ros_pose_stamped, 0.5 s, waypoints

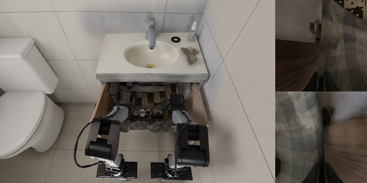R 321 -216 450, 44 -36 -82, -3 -92 39, 9. L 331 160 454, 45 36 -82, 3 -92 -39, 9. Camera -114 13 1293, 57 3 -82, 3 -100 -2
right_pose: {position: {x: 0.3206, y: -0.2156, z: 0.4499}, orientation: {x: 0.953, y: 0.034, z: 0.226, w: 0.197}}
right_gripper: {position: 0.0087}
left_pose: {position: {x: 0.3308, y: 0.1603, z: 0.4541}, orientation: {x: -0.952, y: 0.034, z: -0.229, w: 0.198}}
left_gripper: {position: 0.0087}

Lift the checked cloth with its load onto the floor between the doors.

right_pose: {position: {x: 0.2165, y: -0.2171, z: 0.3777}, orientation: {x: 0.962, y: 0.021, z: 0.176, w: 0.206}}
right_gripper: {position: 0.0000}
left_pose: {position: {x: 0.2250, y: 0.1616, z: 0.3799}, orientation: {x: -0.961, y: 0.014, z: -0.178, w: 0.209}}
left_gripper: {position: 0.0000}
